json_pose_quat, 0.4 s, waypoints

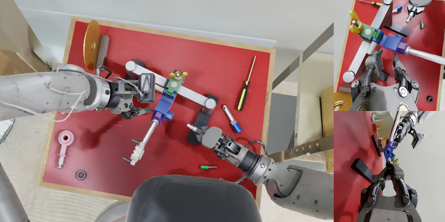R 320 -57 102, 41 91 1, 14 -7 99, 7. L 383 105 110, 9 -71 -70, -99 -12 -2, 25. Camera 179 26 1255, 16 2 -99, 13 -99 0
{"right": {"position": [0.320, -0.057, 0.102], "rotation": [0.095, 0.200, 0.674, 0.705], "gripper": 0.007}, "left": {"position": [0.383, 0.105, 0.110], "rotation": [0.252, 0.687, -0.615, 0.294], "gripper": 0.025}}

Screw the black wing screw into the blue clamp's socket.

{"right": {"position": [0.331, -0.035, 0.097], "rotation": [0.131, 0.115, 0.690, 0.702], "gripper": 0.000}, "left": {"rotation": [0.253, 0.686, -0.617, 0.293], "gripper": 0.024}}
